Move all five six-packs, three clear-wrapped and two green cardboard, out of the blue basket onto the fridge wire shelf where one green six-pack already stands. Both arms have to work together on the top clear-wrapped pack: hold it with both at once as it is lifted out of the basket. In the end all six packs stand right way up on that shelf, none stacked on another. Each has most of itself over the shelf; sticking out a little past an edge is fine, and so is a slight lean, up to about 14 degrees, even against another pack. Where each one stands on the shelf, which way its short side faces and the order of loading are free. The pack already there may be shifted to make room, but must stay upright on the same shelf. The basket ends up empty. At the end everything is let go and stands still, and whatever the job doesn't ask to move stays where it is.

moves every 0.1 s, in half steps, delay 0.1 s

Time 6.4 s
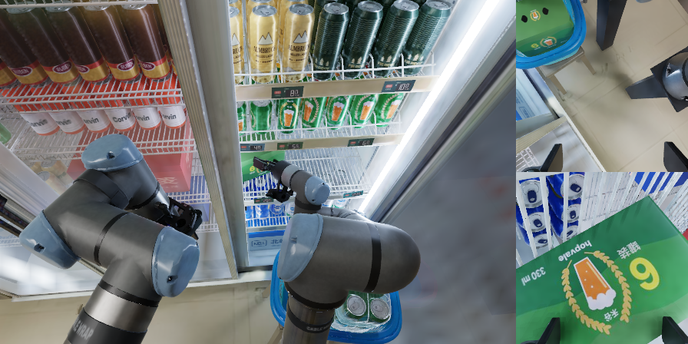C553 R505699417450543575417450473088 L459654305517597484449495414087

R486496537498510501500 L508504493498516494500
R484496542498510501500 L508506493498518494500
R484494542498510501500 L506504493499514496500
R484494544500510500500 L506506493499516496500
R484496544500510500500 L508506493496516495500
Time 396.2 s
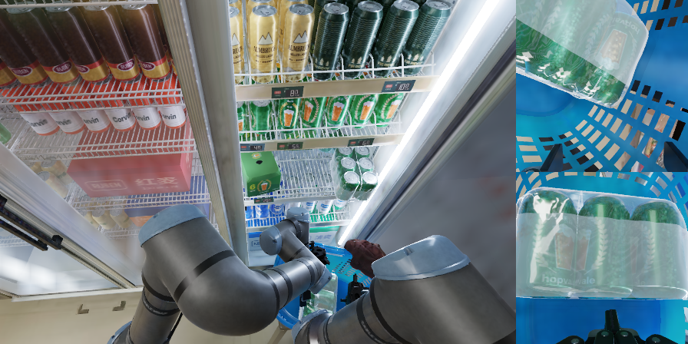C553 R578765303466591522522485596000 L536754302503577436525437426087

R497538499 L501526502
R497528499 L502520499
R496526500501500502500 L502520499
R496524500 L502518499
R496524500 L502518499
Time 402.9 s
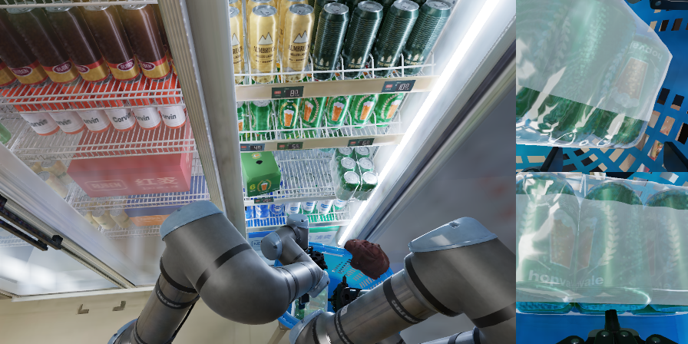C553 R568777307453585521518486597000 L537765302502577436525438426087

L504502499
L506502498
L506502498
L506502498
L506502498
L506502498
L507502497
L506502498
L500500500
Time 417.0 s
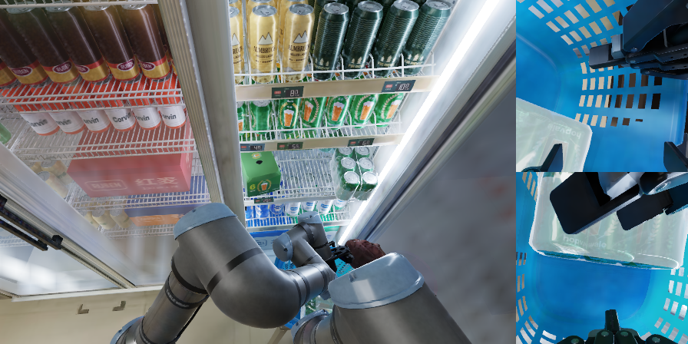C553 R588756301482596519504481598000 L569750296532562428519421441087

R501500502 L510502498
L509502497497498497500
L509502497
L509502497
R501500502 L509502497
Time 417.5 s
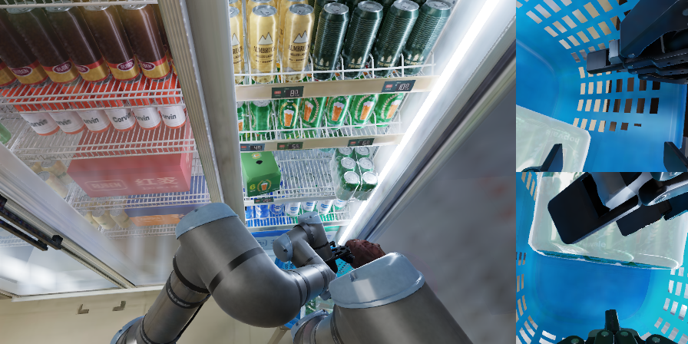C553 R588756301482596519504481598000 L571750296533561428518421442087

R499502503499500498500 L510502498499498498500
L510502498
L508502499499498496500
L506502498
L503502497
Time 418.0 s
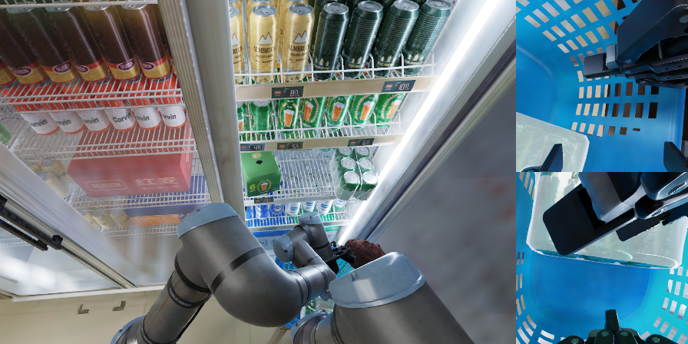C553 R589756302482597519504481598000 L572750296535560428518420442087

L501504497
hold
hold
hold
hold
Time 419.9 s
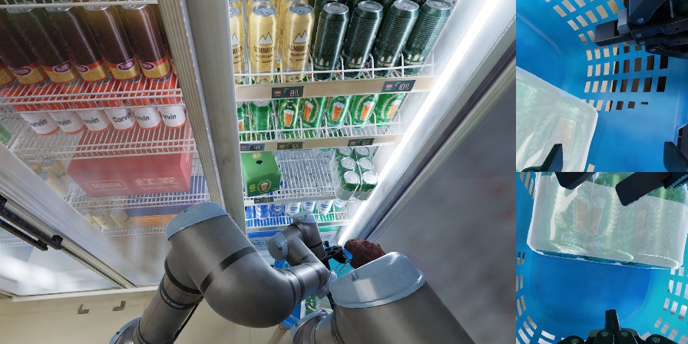C553 R588756302482597519504482598000 L563750296529563428520422440087

R492508501500502504500 L460498508504504505500
R490512502500504504500 L459498509505504507500
R485516501498504507500 L458498507507506506500
R484520502499506509500 L454498509507506508500
R479522501497506510500 L452498509507506508500
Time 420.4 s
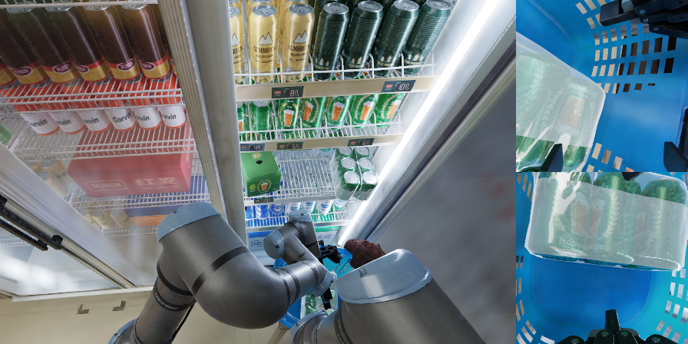C553 R587758302481596519506482598000 L556750297525566429521425438087

R481518501499506509500 L460498508505504507500
R481520501499506509500 L460500508505506509500
R479522501499506509500 L459502509506506511500
R477526500497506510500 L457502510509508512500
R478526499497506510500 L457504510509508512500
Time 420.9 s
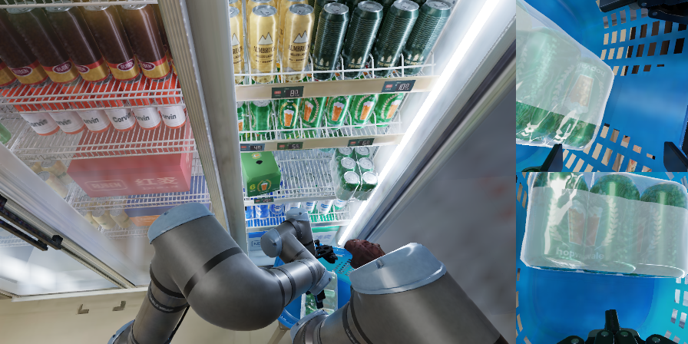C553 R585761302477595519509483598000 L550751298520569430523427435087

R479528501497504510500 L455504510509508514500
R482530503499504509500 L452504509509508514500
R482530504499504509500 L450506510510508515500
R484530504499504509500 L453504511509508514500
R485534506499504509500 L455508510509508514500
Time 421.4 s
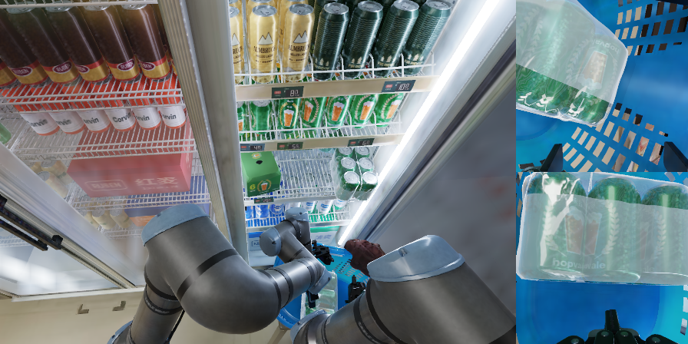C553 R582765302473594519513484598000 L543752300512573433525432431087

R487538505499502509500 L457512510509508514500
R489538506501502508500 L461514510509508512500
R489538506501502508500 L470518507505506509500
R489538506501502508500 L481522505505504507500
R491536505501502508500 L491522503
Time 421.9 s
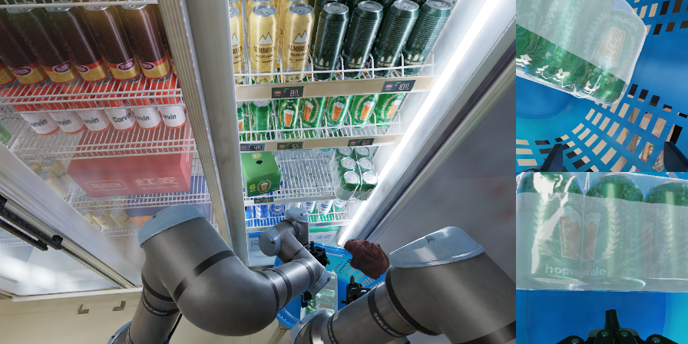C553 R580770303469593519515485598000 L537754301505576436527437427087

R491532505500502506500 L494524502
R493526505 L498524501
R495520504 L500524500
R494516502500500504500 L500524500
R496514501 L500522500
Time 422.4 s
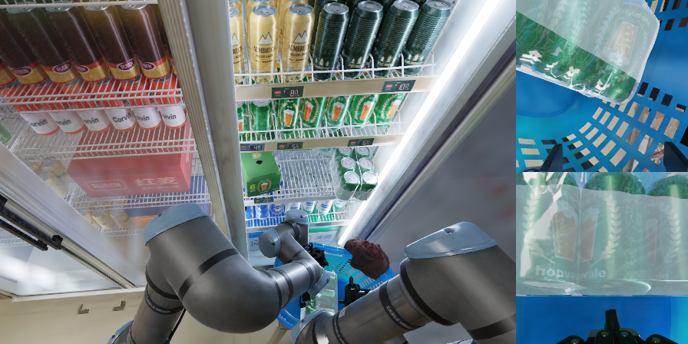C553 R580775304466592519516485598000 L536757301503577436527438427087

R496512501 L502520499
R496508501 L502516499
R498506501 L502514499
R498504501 L502514499
L500514500
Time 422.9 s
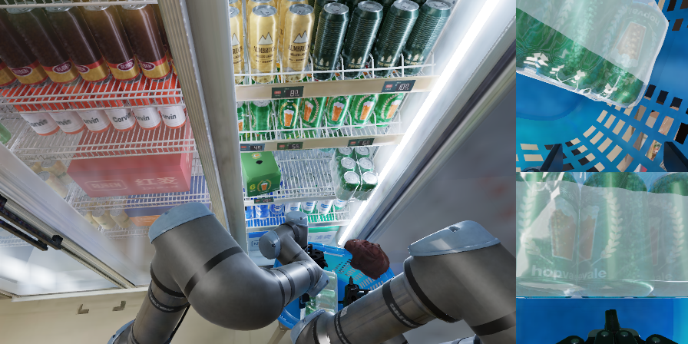C553 R579776304465592519516486598000 L536760301503577436527438426087

L500512500
L500512500
L500510500
L500510500
L502510499
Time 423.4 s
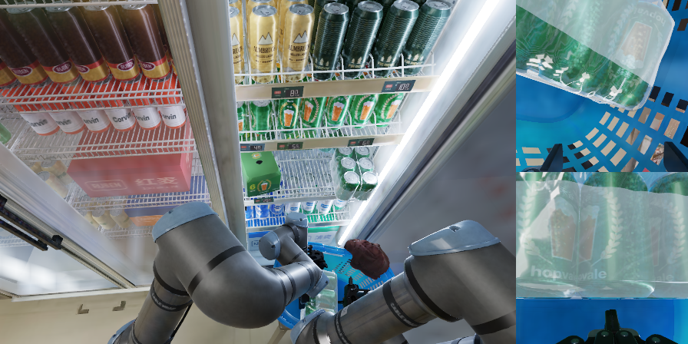C553 R579776304465592519516486598000 L536762301503577436527438426087

L502510499
L502508499
L502506499
L500506500
L500506500
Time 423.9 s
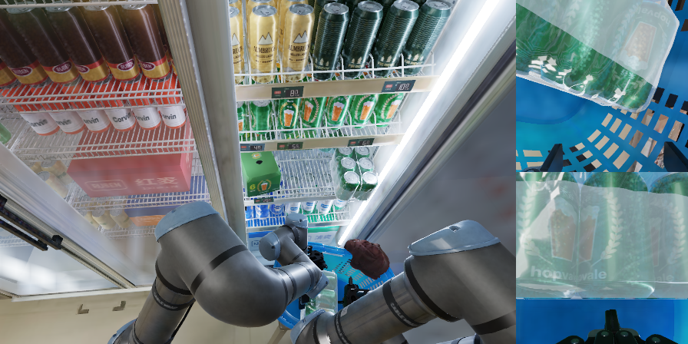C553 R579776304465592519516486598000 L536763301503577436527438426087

L500508500
L500508500
L500508500
L500506500
L500504500
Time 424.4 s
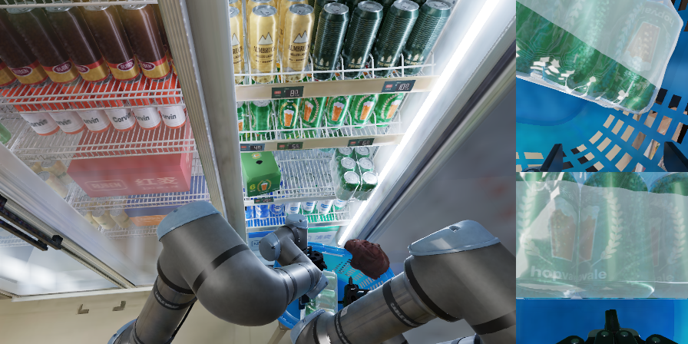C553 R579776304465592519516486598000 L536764301503577436527438426087

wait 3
R494500500
R490500502
R484500502
R478500504
R476502505501500504500
R474502505500500506500
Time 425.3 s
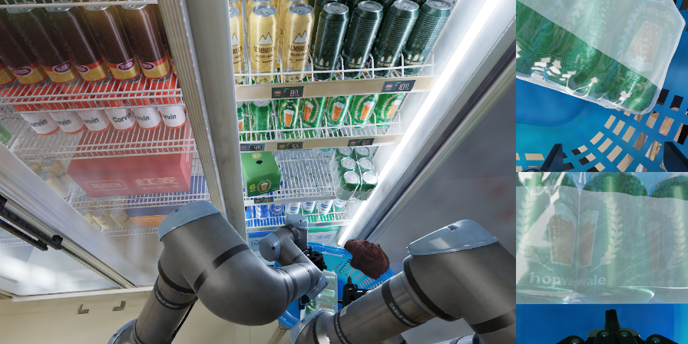C553 R578776305465592519516486598000 L536765301503577436527438426087

R474502505502500510500
R472502504502500510500
R475502503502500510500
R476502505501498508500
R478500504501498508500
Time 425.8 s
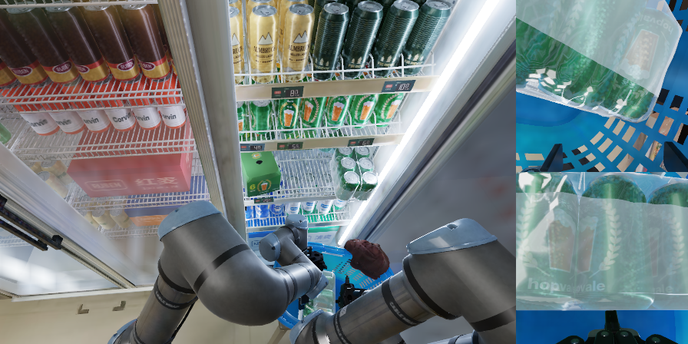C553 R574776305462590520517486597000 L536765301503577436527438426087

R478500504501498508500
R482500504500498506500
R484502504500498506500
R484502504500498506500
R484502502502500506500
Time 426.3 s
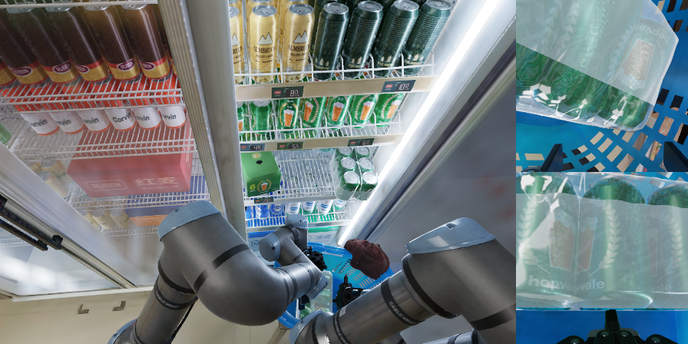C553 R572776306459589520517486598000 L536765301503577436527438426087

R484502502
R485502501502500506500
R485500501
R487500500
R487500500500498504500
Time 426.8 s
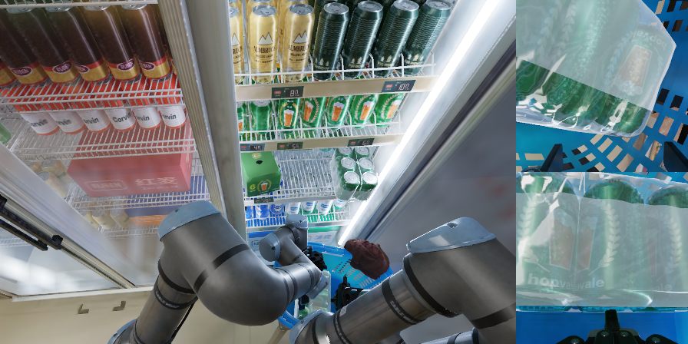C553 R570777306457588521517485597000 L536765301503577436527438426087

R487500500
R487502500500498504500
R490502502
R490502502500500504500
R490500502
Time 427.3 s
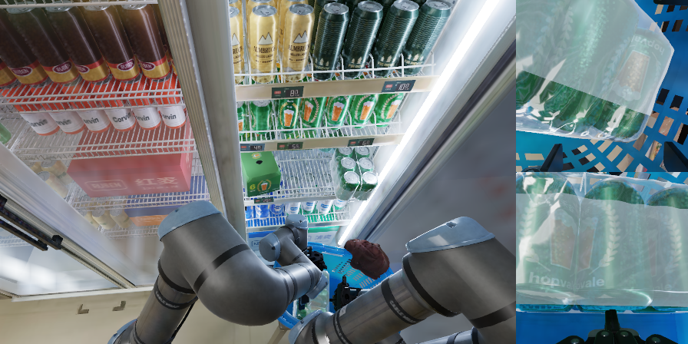C553 R569777306455587520517486598000 L536765301503577436527438426087

R488500502501500504500
R490500502
R490500502501498504500
R490500502
R492502501
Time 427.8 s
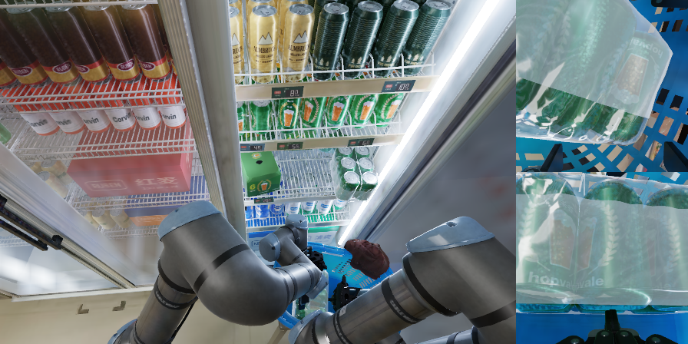C553 R568777307454586521517486597000 L536765301503577436527438426087

R494502500
R496502500
R496500500
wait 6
L502500499
L504500499
L506502500
L508502499
R498500501 L509502501
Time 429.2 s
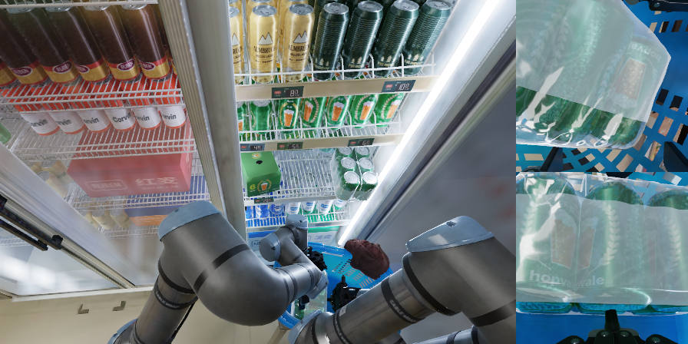C553 R567777307453586521516486598000 L537765301503577436527438426087

L509502501
L506502500
R497500499 L506502500
L506502500
L506502500
R497500499 L506502500
R496500500 L506502500
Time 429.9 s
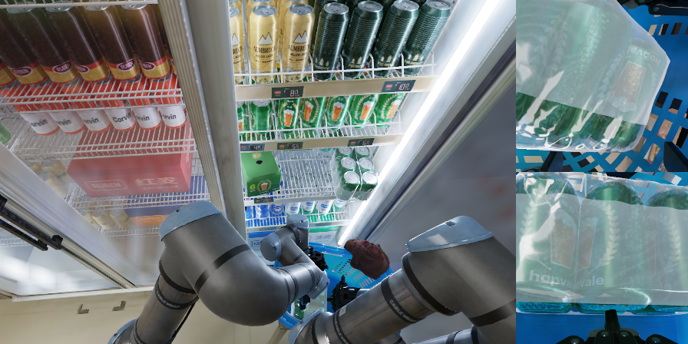C553 R567777307453586521516485598000 L537765301503577436528438426087

L506502500
R496500500 L506502500
R496500500 L506502500
R496500500 L506502500
R496500500 L506502500
R496500500 L506502500
R496500500 L506502500
R496500500 L506502500
R496500500 L506502500
R496500500 L506502500
R496500500 L506502500
R496500500 L506502500
R497500499 L508500499
R497500499499502503500 L508498499
R500498500 L513494500
R503498501 L515490499499502496500
R505500502499504503500 L518486497
R510500503498506501500 L520480497
R512500504498506501500 L525478497500500494500
R512500504498508501500 L526478497500500494500
R514500503496508500500 L529478498500498494500
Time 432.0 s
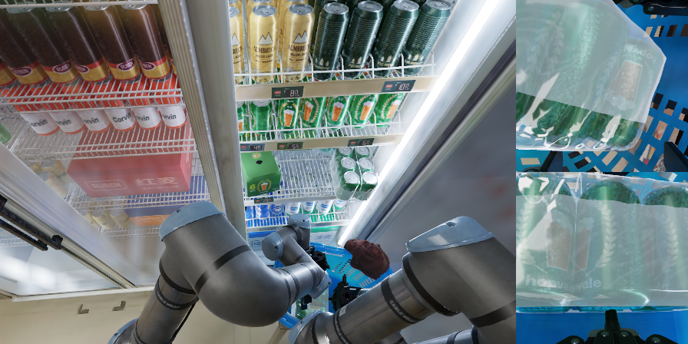C553 R568777307453586521518486597000 L539763301503577436527438427087

R514502503496508500500 L529478498
R513502501496508500500 L531480497
R513502501497506499500 L531480497
R511502500 L526484497
R511502500498504501500 L526484497499500496500
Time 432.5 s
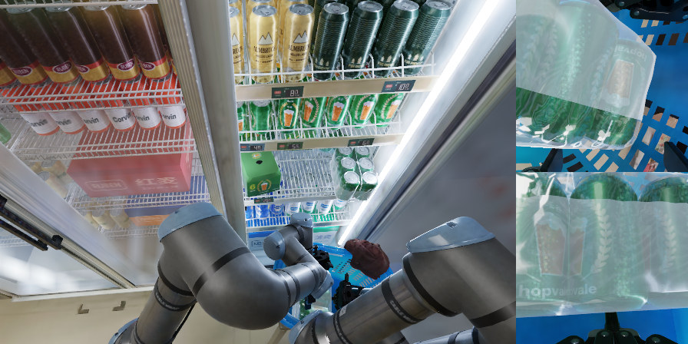C553 R571777308455587521522488597000 L541761300505577436527437427087

R508502499498504501500 L526486497
R508502499 L525486497
R506502498498504501500 L525486497
R506504498497504499500 L523488498499500496500
R506504498 L523488498
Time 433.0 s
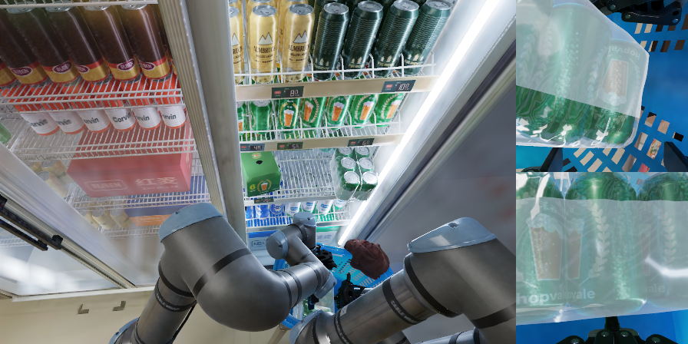C553 R572777308456587521523488597000 L544759300505576435527437427087

R504504499 L521488499
R504502499497504499500 L521490499
R504502499 L521490499
L518490497500500496500
R502502499 L518490497
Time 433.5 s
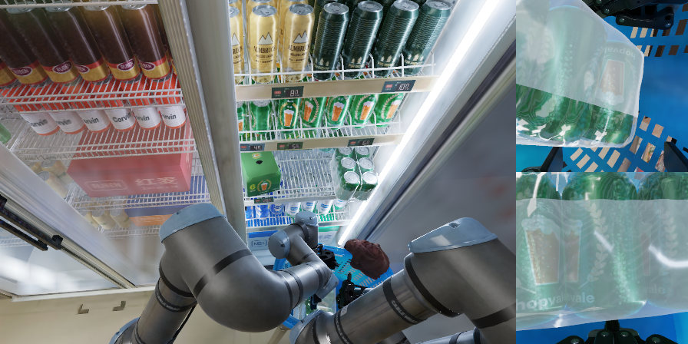C553 R574777308457588521525489596000 L546758300505576435527436428087

R502502499 L518492497
L516492498
R499502498498502501500 L516494498
R499502498 L516494498
R501504497 L516494498
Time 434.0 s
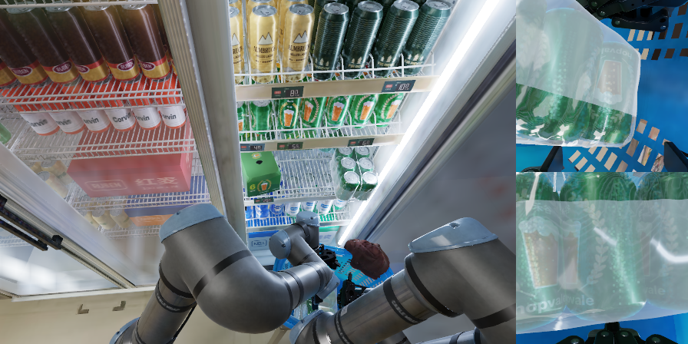C553 R574777308458588521525489596000 L547757300506576435526436428087

R501504497 L516494498
R501504497497502499500 L516492498
L515494499
L515494499
R499502498 L513494500
